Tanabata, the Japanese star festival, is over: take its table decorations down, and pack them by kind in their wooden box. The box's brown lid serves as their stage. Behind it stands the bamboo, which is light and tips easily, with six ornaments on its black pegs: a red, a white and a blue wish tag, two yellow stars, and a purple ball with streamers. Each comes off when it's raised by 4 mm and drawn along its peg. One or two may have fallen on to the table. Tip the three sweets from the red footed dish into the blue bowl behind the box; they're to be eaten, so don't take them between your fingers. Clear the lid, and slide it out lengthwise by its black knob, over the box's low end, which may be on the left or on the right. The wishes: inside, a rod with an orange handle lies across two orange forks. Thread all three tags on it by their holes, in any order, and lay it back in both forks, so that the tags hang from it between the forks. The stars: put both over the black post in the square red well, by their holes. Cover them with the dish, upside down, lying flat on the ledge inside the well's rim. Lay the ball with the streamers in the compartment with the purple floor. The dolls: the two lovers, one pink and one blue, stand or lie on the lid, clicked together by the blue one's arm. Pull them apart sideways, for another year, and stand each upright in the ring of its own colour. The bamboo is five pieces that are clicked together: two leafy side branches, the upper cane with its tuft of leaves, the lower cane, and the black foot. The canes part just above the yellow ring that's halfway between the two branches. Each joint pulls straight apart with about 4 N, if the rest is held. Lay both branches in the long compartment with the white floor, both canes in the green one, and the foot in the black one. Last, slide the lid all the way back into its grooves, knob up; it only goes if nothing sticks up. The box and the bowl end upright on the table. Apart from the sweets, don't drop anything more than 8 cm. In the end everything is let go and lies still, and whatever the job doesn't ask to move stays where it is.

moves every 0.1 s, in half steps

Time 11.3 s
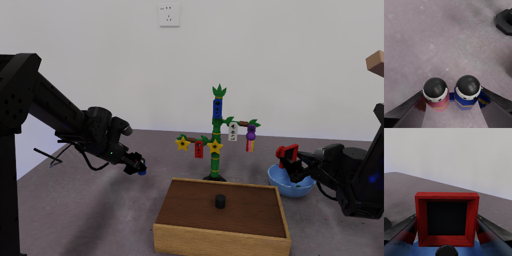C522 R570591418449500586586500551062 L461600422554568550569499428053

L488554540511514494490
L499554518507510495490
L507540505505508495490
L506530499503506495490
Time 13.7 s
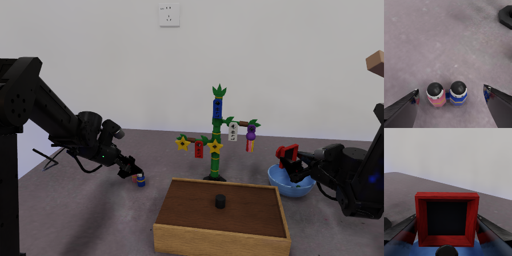C522 R570591418449500586586500551062 L457602424558564550564501424069

L498494502
L498494502
L500494502
L500496500
L500496500
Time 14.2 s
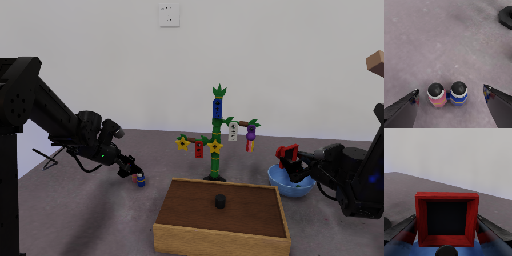C522 R570591418449500586586500551062 L456602425558564550564501424069

hold
hold
hold
L526492486500510500472
L552484471498518500472
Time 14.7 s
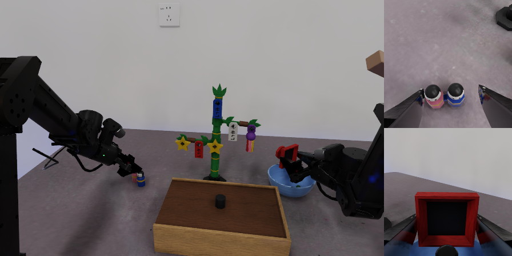C522 R570591418449500586586500551062 L459601423560564548562501422051

L586472446498530500483
L604468429498538502500
L608468414498544502500
L604472406496544503500
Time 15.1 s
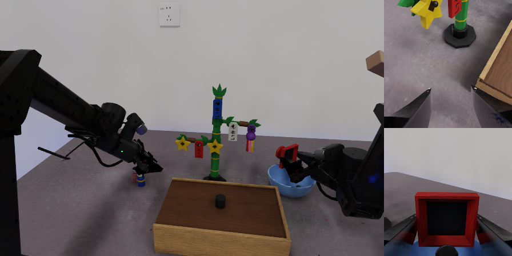C522 R570591418449500586586500551062 L479594410569565532540501409041

L602478405497546505500
L604482402497548505500
L602492405496550503500
L602498407498550502500
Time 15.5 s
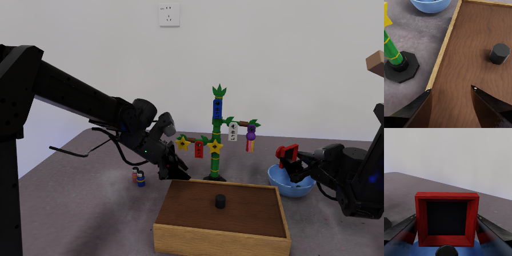C522 R570591418449500586586500551062 L500590392575566508510501400041

L588504417498546502500
L571508424498540502500
L548508444498528500500
L535508456498522500500
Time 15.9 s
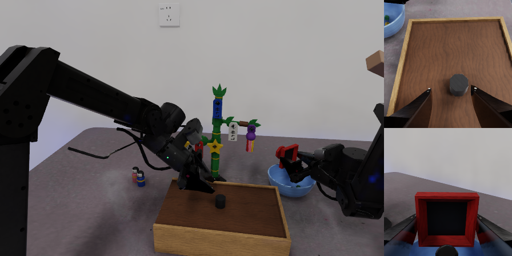C522 R570591418449500586586500551062 L513590379574566490486501401041

L519506477498512500500
L506506489
L499504496
L500504498
L500504498
L500504498
L500504498
hold
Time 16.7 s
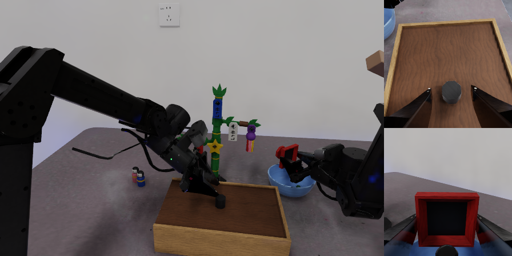C522 R570591418449500586586500551062 L514591377574566487482500402041

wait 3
L506516499
L510532498
L514540498
L514538500
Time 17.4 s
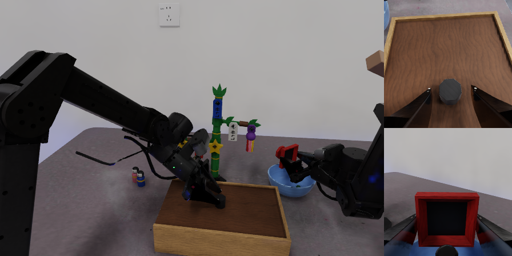C522 R570591418449500586586500551062 L516597377574566486481499402041

L514526500
L512516500
L509508503
L505506503
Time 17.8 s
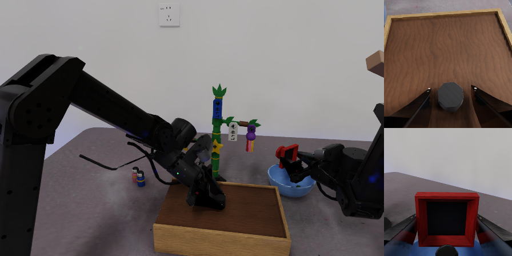C522 R570591418449500586586500551062 L518599376574566485481500402041

L500504502501498504469
L500504502503498504469
L500504502502498502482
L500504502500498502487
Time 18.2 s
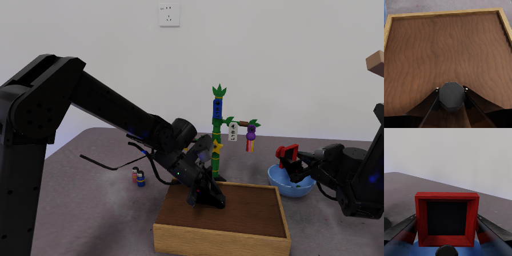C522 R570591418449500586586500551062 L518599377574566486481500402024

L500502502500498502487
L500502502500498502487
L485502505
L469500507
L439502512
L417502511
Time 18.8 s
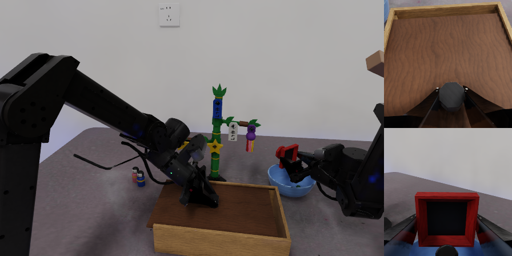C522 R570591418449500586586500551062 L512599378574566487482500402024

L405502513
L401502514
L399502514
L399502514
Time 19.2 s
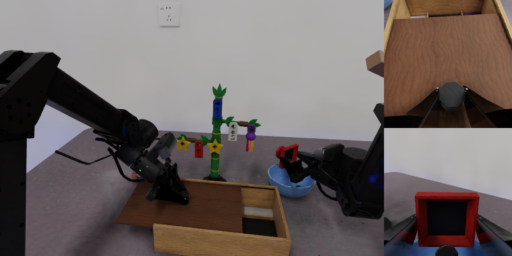C522 R570591418449500586586500551062 L496599381574566486482500402024

L399500514
L399500512
L399500512501502504490
L401500512
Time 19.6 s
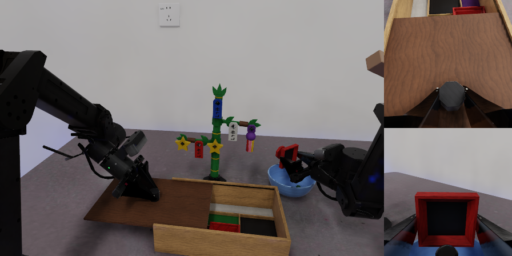C522 R570591418449500586586500551062 L475600385573567487483500402024

L409500511
L414500510
L424498508
L428496508
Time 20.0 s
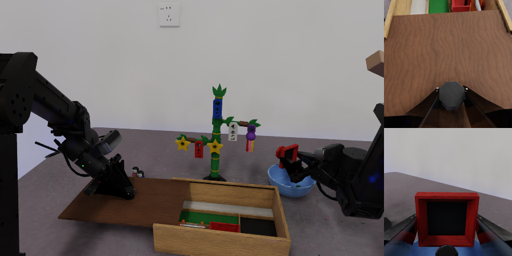C522 R570591418449500586586500551062 L460600387573567487482500402024

L432494507
L434494507
L444492505
L452490504
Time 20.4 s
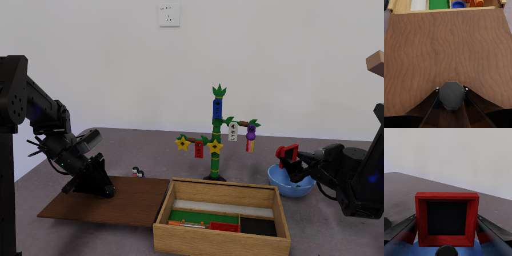C522 R570591418449500586586500551062 L447601390572569487483500402024

L475488498
L497486494497502492490
L505486495497500492490
L505488495499498494490
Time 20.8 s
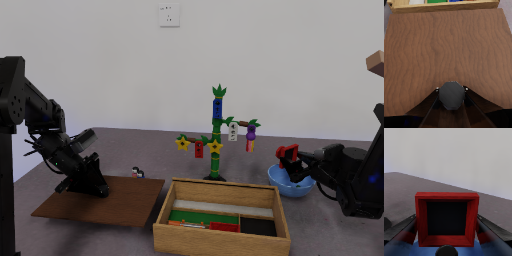C522 R570591418449500586586500551062 L444601390571569486481500402024

L507488495499498494490
L506486497499498494490
L506488497499498494490
L504490499
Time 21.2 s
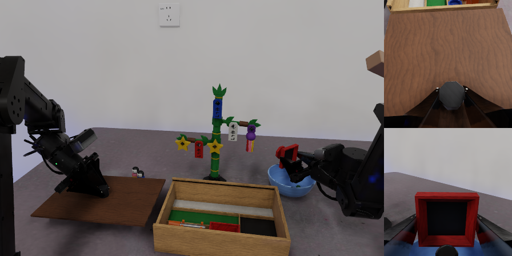C522 R570591418449500586586500551062 L445600390572568486482500402024

L502492502
hold
hold
hold
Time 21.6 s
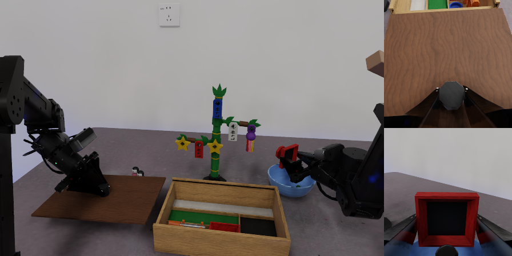C522 R570591418449500586586500551062 L445600390573567487482500402024

hold
L500522502500500502490
L500544502501500504490
L498562502501500506490
L499570504500500510490
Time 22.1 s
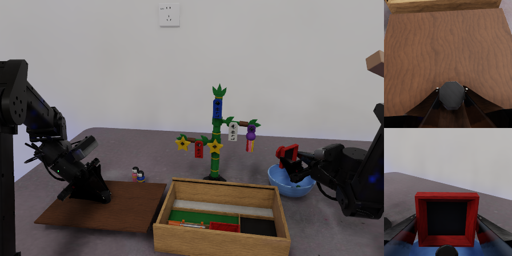C522 R570591418449500586586500551062 L445606390572568487482501402024

L496560503500500510490
L496548503499500508490
L496534501
L496530499
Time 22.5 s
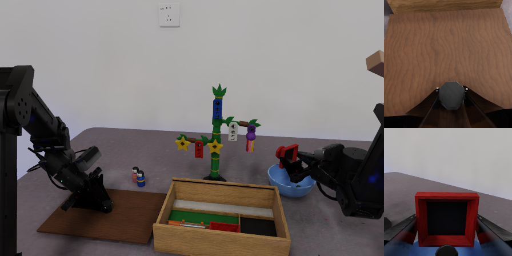C522 R570591418449500586586500551062 L445613390571570488482501402024

L498520498
L498514498
L498510498499500504517
L497510496498500502517
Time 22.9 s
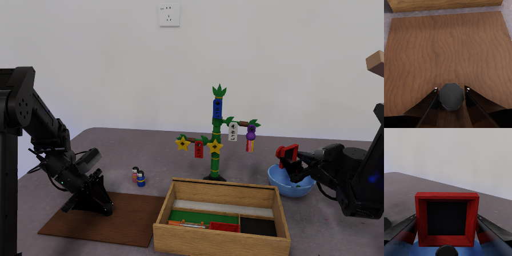C522 R570591418449500586586500551062 L445614391571570488482501402027

L497510496498500502513
L498508498
L498506498
L498506498
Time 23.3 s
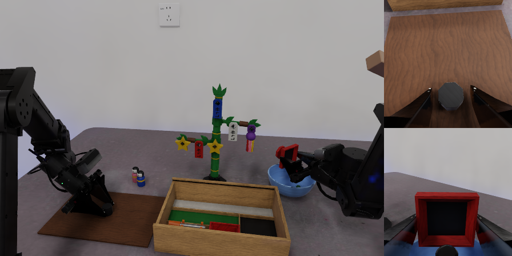C522 R570591418449500586586500551062 L445615390570570488483501402040

L498504498
L500474498
L500444498
L524406496500492500500
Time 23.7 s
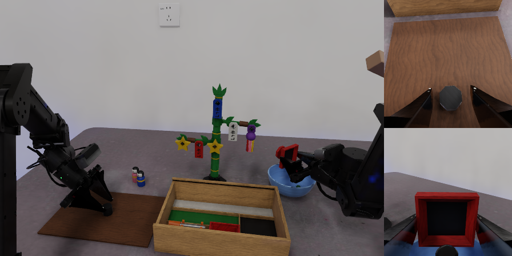C522 R570591418449500586586500551062 L445609390570571488483501401040

L545388491500484498500
L575386486499472494500
L591396483497464492500
L603412487496456490500
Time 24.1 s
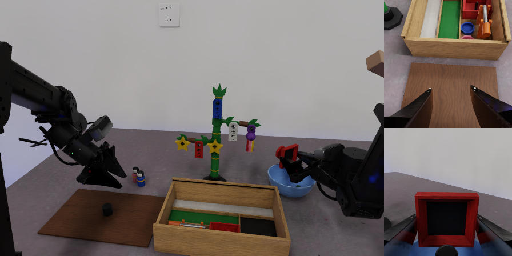C522 R570591418449500586586500551062 L459589387571570500499502400040

L610426490498452490500
L599440496498454490500
L584450503501458492500
L560464507501466494500
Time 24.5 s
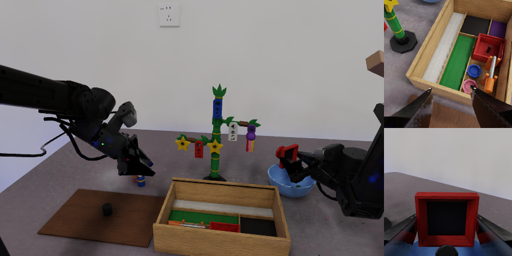C522 R570591418449500586586500551062 L477580383572568516523499403040

L546470507501474496500
L522480509502484498500
L508486509504492497500
L500490510
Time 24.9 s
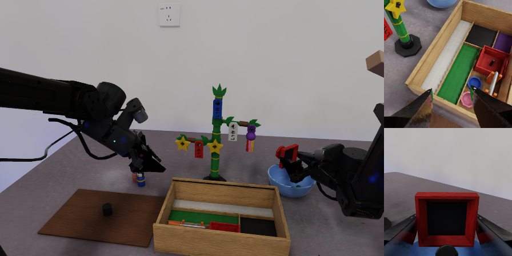C522 R570591418449500586586500551062 L481578383570568521531497405040

L501490508506500499500
L501490508506500499500
L501490508506500499500
L501490508506500499500
L501492504
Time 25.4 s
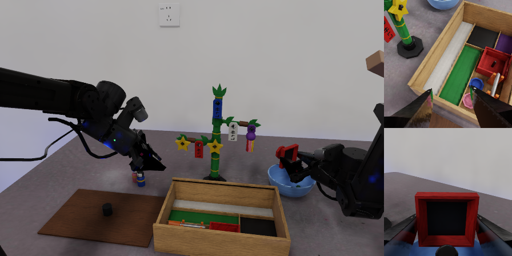C522 R570591418449500586586500551062 L482577384571567522531499405040

L500496502
hold
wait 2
L512514524507492505500
L526530548514484510500
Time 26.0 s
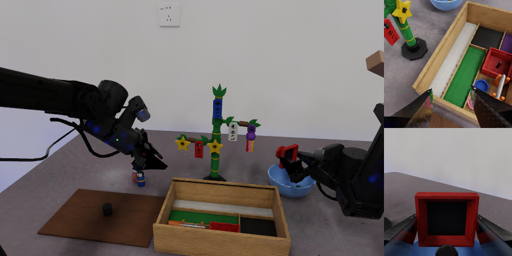C522 R570591418449500586586500551062 L483578387569568527533504406040

L549544579526470510500
L565550599534458507500
L577536599542444495500
L581518590546438482500
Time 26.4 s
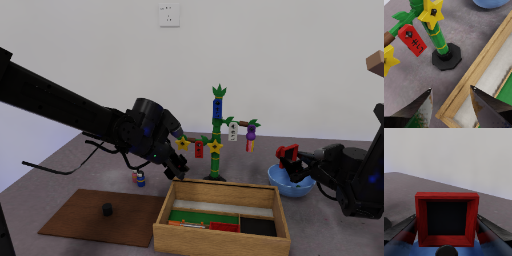C522 R570591418449500586586500551062 L496588402555561557554525420040

L575496563543436467500
L563486540539438455500
L551480526534442448500
L542480520532446444500
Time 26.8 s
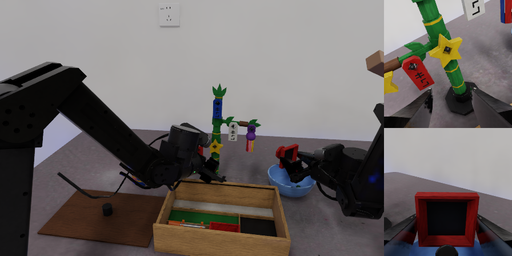C522 R570591418449500586586500551062 L510587409541532586584524451040

L530484522526456447500
L524488524520464450500
L514492522514472461500
L508500513507480470500
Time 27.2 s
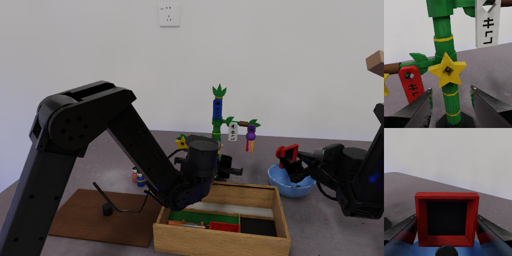C522 R570591418449500586586500551062 L515586413527511596596505472040

L501504506503490483500
L496506503501494494500
L496506501
L498508500
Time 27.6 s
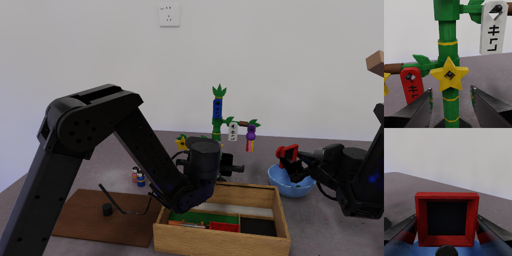C522 R570591418449500586586500551062 L515585413525508597597501475040

L498510498
L498510498
L498508498
L500506500
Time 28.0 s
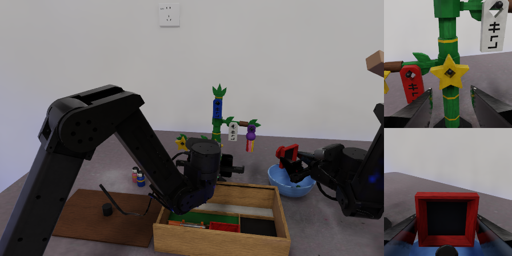C522 R570591418449500586586500551062 L515586413524508597597501476040

hold
hold
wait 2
L505502519
L508504537
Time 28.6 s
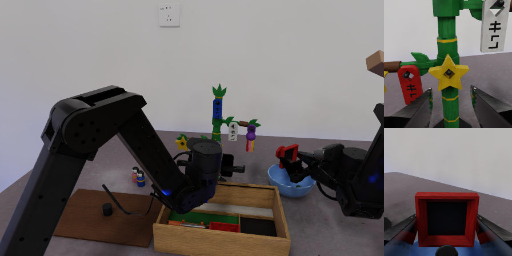C522 R570591418449500586586500551062 L516586415523508597597500476040

L506508538
L507506529
L506504515
L503502508
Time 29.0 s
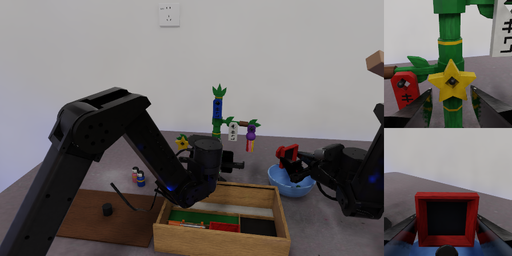C522 R570591418449500586586500551062 L517587420523509597597500477040

L502502502498502500478
L502502502500502500478
L500500502500502500488
L501498504500502500491
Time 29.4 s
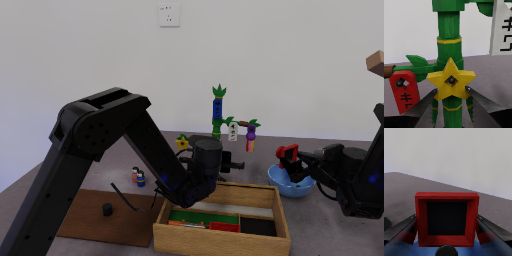C522 R570591418449500586586500551062 L517587420524509597597500476029

L500500502500500500491
L502500500500500500491
L500494500
L500488500
L500488500
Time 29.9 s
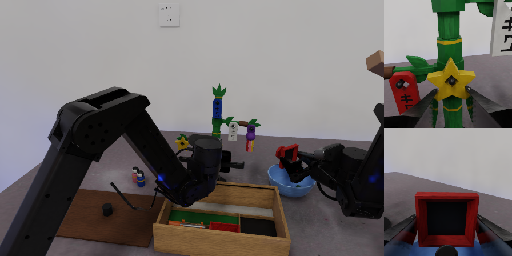C522 R570591418449500586586500551062 L517587421524509597597501476029

L500490500
L500494500
L500494500
L502494500
L502494500
L500494500
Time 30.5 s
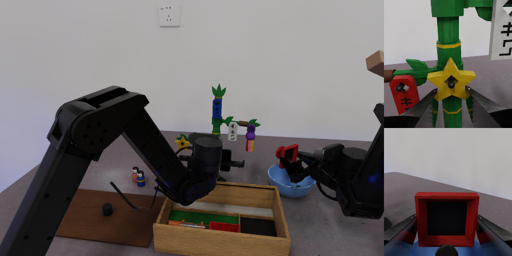C522 R570591418449500586586500551062 L517586421524509597597501476029

hold
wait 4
L500502500
L500506500
L496504488
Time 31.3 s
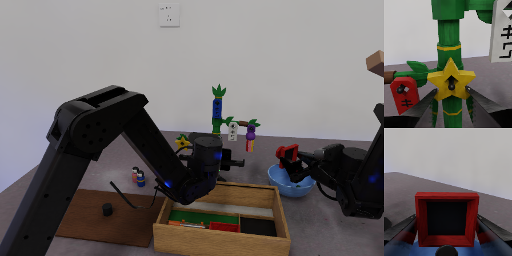C522 R570591418449500586586500551062 L517586420524509597597501476029

L495504479
L494502473
L492498473
L489498469
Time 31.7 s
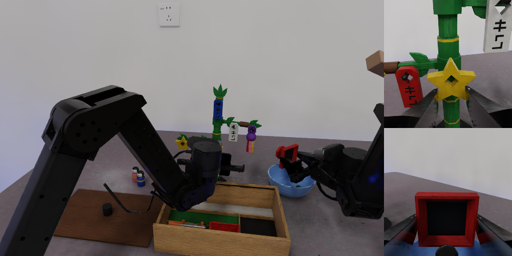C522 R570591418449500586586500551062 L516587416525509596597501475029

L488498465
L474500439483508505490
L460502415467518509490
L480528412447526513490
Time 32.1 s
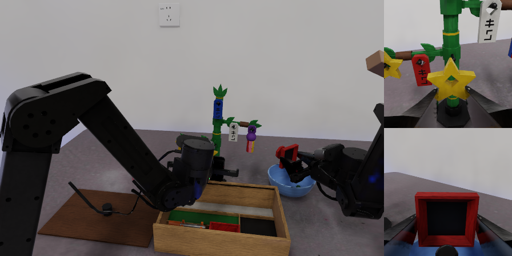C522 R570591418449500586586500551062 L511585403531522593595500469029

L504564414434528517490
L535586429423524523490
L558582446421516523490
L550572443421508523490
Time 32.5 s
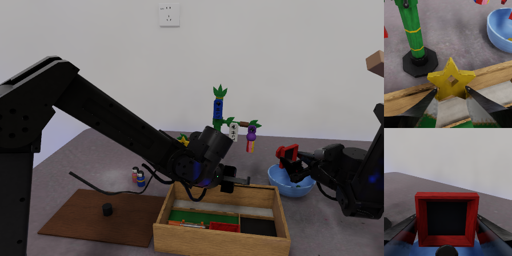C522 R570591418449500586586500551062 L520596391538564567590492457028

L529568430419502527490
L507546418422494529490
L492532410424488531490
L474512403426482534490
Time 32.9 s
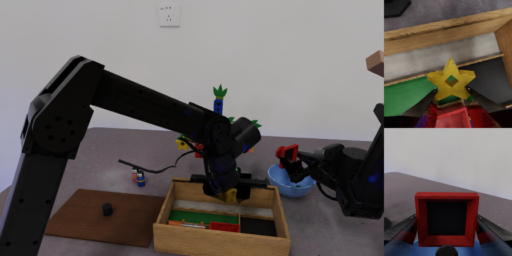C522 R570591418449500586586500551062 L524601379526590535592487463028

L461500397427478538490
L452490402435478539490
L449488409443478538490
L464524441466484526490
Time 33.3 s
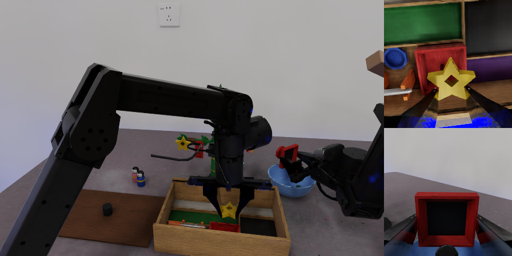C522 R570591418449500586586500551062 L518599361503600495598496481028

L479560469482492515490
L491568491493498507490
L498556498
L498532502
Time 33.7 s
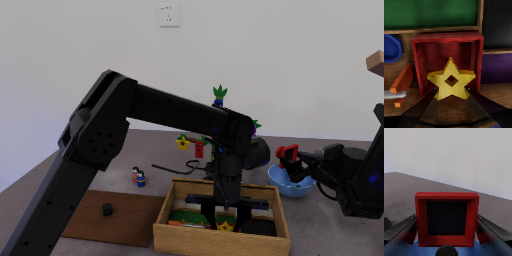C522 R570591418449500586586500551062 L516609358499599490599499483028

L498516502
L496506501
L494506501
L494506501
L494506501
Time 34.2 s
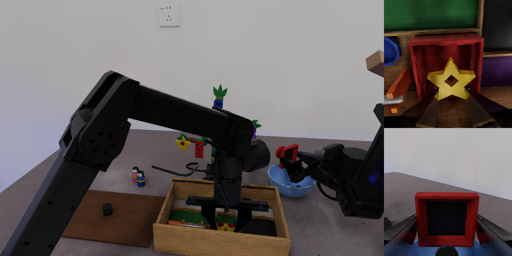C522 R570591418449500586586500551062 L517610359500599490599499483028

L494504499
L496502499
hold
hold
